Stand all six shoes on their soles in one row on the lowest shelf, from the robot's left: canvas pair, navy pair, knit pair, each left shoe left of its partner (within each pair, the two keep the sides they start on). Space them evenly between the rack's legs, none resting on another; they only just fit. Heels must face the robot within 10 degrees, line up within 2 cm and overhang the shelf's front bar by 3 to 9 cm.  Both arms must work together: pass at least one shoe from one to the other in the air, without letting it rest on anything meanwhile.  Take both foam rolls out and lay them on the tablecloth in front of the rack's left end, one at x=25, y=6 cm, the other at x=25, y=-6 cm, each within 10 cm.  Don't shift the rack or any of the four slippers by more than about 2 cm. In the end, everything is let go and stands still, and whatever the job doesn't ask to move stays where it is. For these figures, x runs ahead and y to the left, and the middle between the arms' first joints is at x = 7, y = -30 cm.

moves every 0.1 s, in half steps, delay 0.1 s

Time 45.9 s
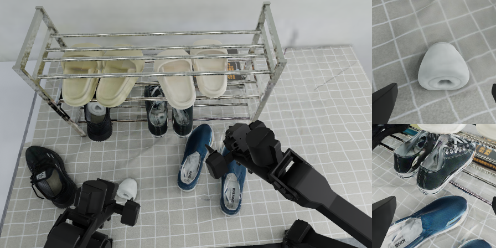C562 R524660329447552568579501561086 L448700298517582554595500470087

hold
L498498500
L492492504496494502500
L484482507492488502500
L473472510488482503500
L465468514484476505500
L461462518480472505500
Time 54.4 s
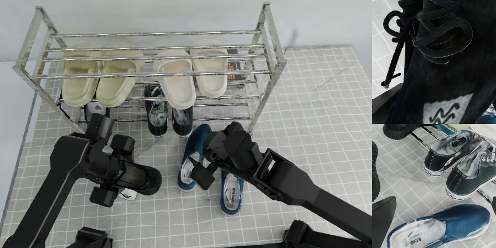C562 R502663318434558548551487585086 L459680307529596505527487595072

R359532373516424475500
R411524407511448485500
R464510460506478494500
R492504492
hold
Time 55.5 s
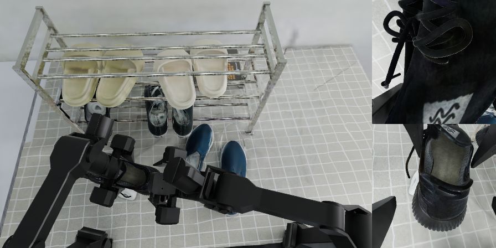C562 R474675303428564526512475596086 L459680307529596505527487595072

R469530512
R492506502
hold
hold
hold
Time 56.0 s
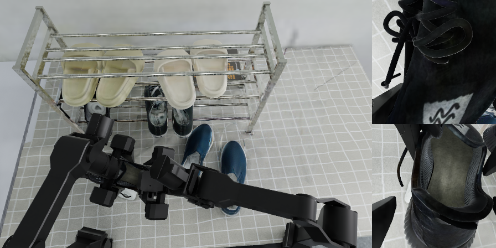C562 R470679305428564525512476596086 L459680307529596505527487595072

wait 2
R500498502502498500460
R500500500500498500460
R502498502500500500460
R500500498500500500460
R500500500500500500460
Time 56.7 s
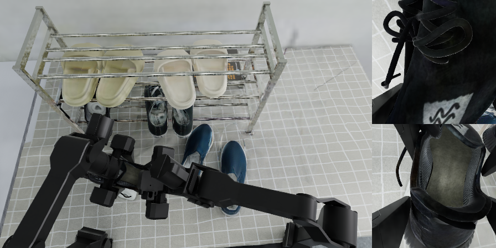C562 R470679305428564525511475596060 L459680307529596505527487595072

R500500500500500500460
hold
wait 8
L500500500500500500515
L500500500500500500515
L500502500500498500514
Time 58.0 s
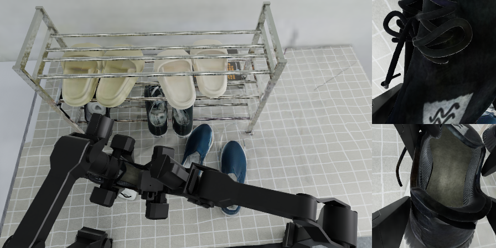C562 R470680304428565525511475596060 L459680307529596505527486595087

hold
L494476498
L486452497
L480440497502500500500
L482444493
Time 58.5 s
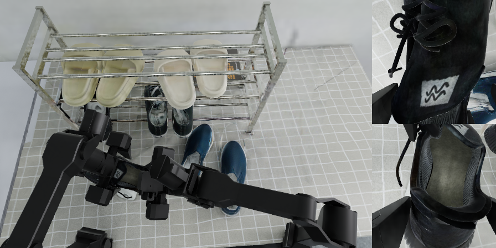C562 R470680304428565525511475596060 L456673307529596506527486595085

L472450502516498501500
L459460508526496502500
L451464513532494504500
L451462515534494504500
L471478508520496503500
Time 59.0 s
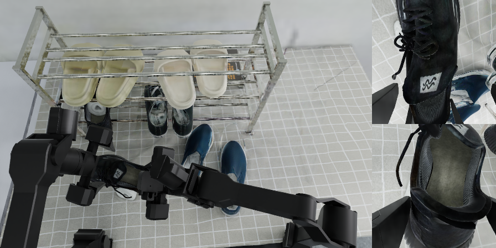C562 R470680305428565525511475596060 L446662309527592527524466591085

L492494504506500500500
hold
hold
hold
hold
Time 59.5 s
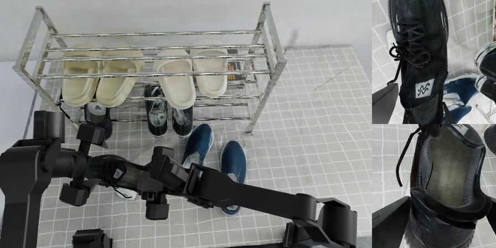C562 R470680305428565525511475596060 L445661310526592530524463590085

R508498498
R526488500500506498490
R552476499500514498490
R578466497498520498490
R600460496498524496490
R619462495500526496490
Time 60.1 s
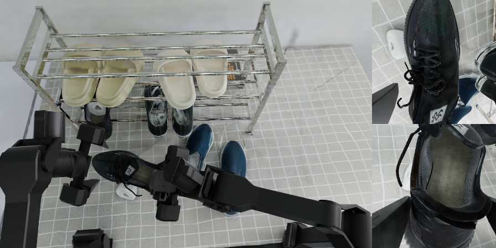C562 R485672303432566533521475595060 L445661310527592530524464590085

R633468494500530496490
R641478490500530496490
R643486491502532498490
R641496492502530498490
R631502492502528498490
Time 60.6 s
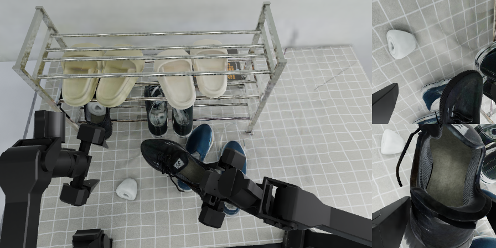C562 R519666301444566550544473585060 L445661310527592530524464590085

R615508491502526500490
R595512494504522500490
R568514496502516500490
R540508496502508498490
R516506499
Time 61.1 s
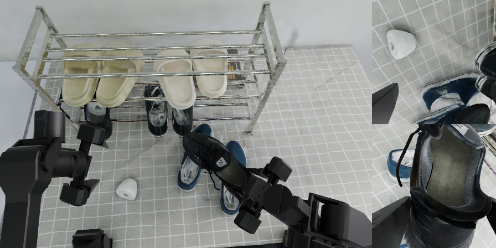C562 R540667299452565560557471577060 L445661310527592530524464590085

R504502500
hold
hold
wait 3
R501504510500506500490
R506510536502516502490
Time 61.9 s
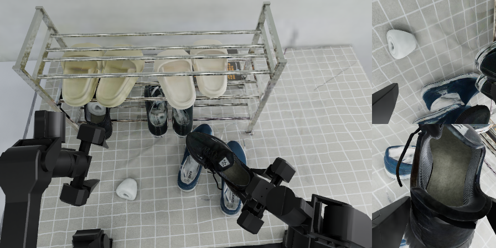C562 R541667300453564561558471576060 L445661310527592530524464590085

R516518565506528502490
R527522582508534502490
R533520576508532502490
R527516552506522502490
R513508521502510500490
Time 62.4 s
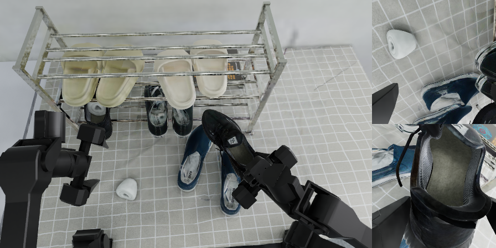C562 R547672317469560574576469557060 L445661310527592530524464590085

R502502504
hold
hold
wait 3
R496502504502500502490
R485506519502504506490
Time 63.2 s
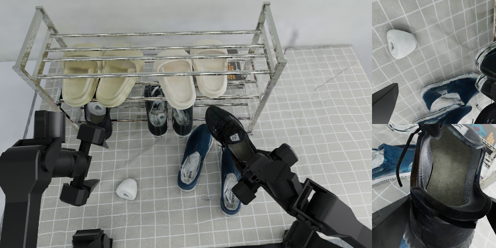C562 R547672317469560574576469557060 L445661310527592530524464590085

R472514536501510510490
R465522550501514514490
R461528556503514516490
R462532560503516518490
R467534556503516518490
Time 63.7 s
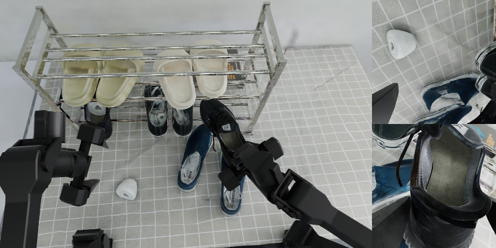C562 R538678329471554579585477547060 L445661310527592530524464590085

R473532548503514516490
R482528535503510512490
R491518521502506508490
R496506508
hold
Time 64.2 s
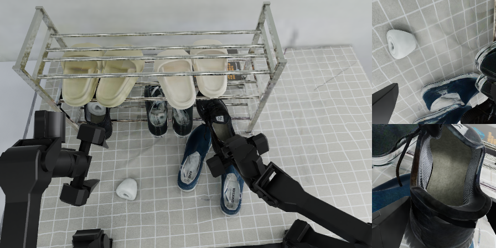C562 R534684337473550582590485540060 L445661310527592530524464590085

hold
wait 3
R508496529498508500490
R531488590494528502490
R556484640492542504490
R557488622492536504490
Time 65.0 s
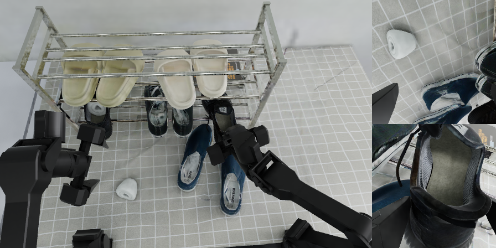C562 R540682352486553583596487525060 L445661310527592530524464590085

R530498560496516502490
R505500512
hold
hold
hold
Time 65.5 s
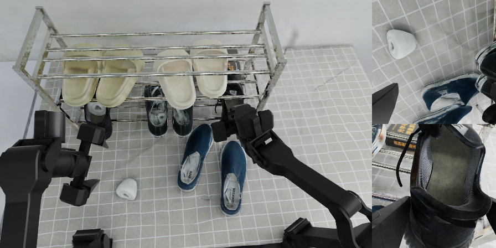C562 R543682359491555583597488519060 L445661310527592530524464590085

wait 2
R500504500
R500508502
R500508502
R500508502
R498510500
R500508500
R498506500
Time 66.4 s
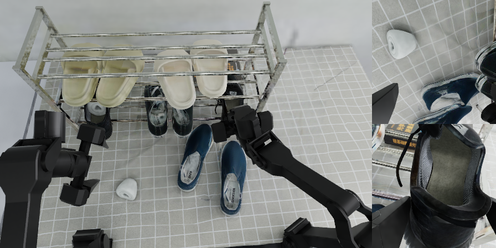C562 R543684359491555583598488519060 L445661310527592530524464590085

R498508500
R500508500
R502508500
R500510500
R500508502
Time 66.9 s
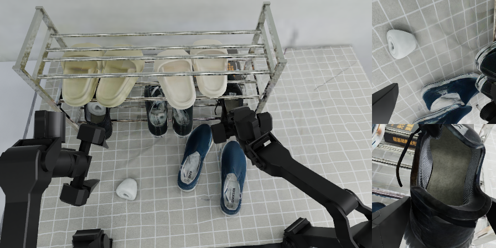C562 R543685359491554583598488518060 L445661310527592530524464590085

R500510500
R500510500
R500500500
R500500500
hold
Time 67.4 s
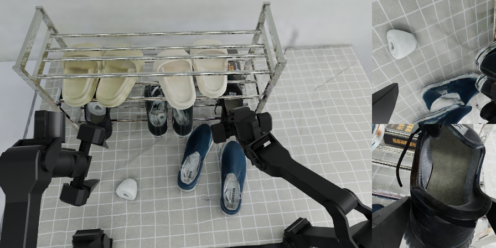C562 R544685360491554584598488518060 L445661310527592530524464590085

R500504500
hold
hold
R498502500502500500526
R498504500500500500526
R500504500500500500525
